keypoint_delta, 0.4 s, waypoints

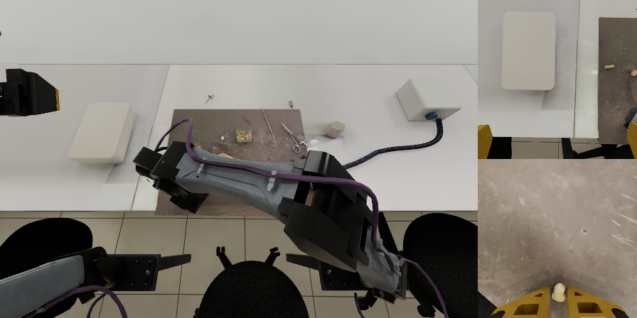R -115 541 131, -3 100 2, 54 0 84, 7. L -361 246 219, -1 88 48, 100 0 3, 93. Camera 555, 0 91 42, 100 0 0

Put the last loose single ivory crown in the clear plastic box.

R507415514504501507496501494 L500500500
